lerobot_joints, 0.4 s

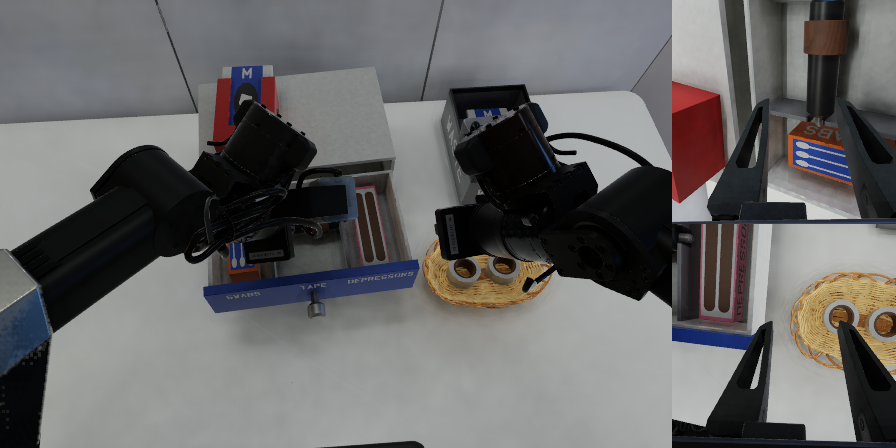R joints 32 97 -84 47 -6 21, 299 -161 192, 49 16 -86, 18 -98 -8, 42. L joints -44 117 -106 48 8 48, 342 38 165, 48 -24 -85, -88 -8 -47, 43. Camera 43 -8 686, 47 -2 -88, -5 -100 0
{"right_j1.pos": 32.0, "right_j2.pos": 97.1, "right_j3.pos": -84.0, "right_j4.pos": 47.4, "right_j5.pos": -5.9, "right_j6.pos": 21.3, "right_grip.pos": 43, "left_j1.pos": -43.9, "left_j2.pos": 117.2, "left_j3.pos": -106.1, "left_j4.pos": 47.7, "left_j5.pos": 8.0, "left_j6.pos": 47.6, "left_grip.pos": 44}

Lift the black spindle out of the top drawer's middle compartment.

{"right_j1.pos": 32.4, "right_j2.pos": 95.4, "right_j3.pos": -80.9, "right_j4.pos": 42.5, "right_j5.pos": -4.9, "right_j6.pos": 18.2, "right_grip.pos": 58, "left_j1.pos": -43.6, "left_j2.pos": 117.4, "left_j3.pos": -93.4, "left_j4.pos": 34.9, "left_j5.pos": 7.9, "left_j6.pos": 47.8, "left_grip.pos": 43}
